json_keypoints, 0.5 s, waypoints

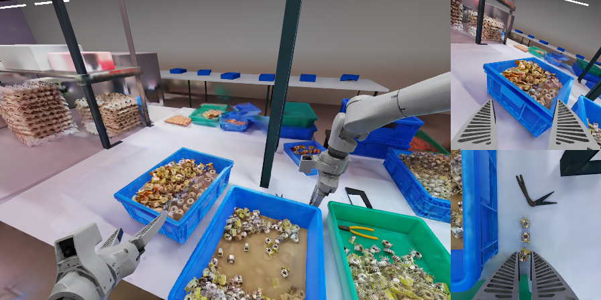R 382 -308 55, 3 7 -100, 92 -39 0, 23. L 212 261 165, 92 0 -38, 13 -94 32, 119. Base. Camera -119 26 594, 87 0 -50, 0 -100 0
{"right": {"points": [379.0, -315.9, 174.7, 362.7, -299.4, 55.0, 402.0, -316.1, 55.0]}, "left": {"points": [101.1, 260.5, 210.3, 221.3, 195.4, 187.0, 202.9, 325.7, 142.5]}, "base": [0.0, 0.0, 0.000]}

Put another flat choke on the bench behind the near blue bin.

{"right": {"points": [375.6, -319.8, 151.1, 365.9, -306.5, 31.5, 390.4, -316.9, 31.3]}, "left": {"points": [101.0, 260.5, 210.4, 221.2, 195.4, 187.0, 202.8, 325.7, 142.5]}, "base": [-0.1, -0.2, 0.000]}
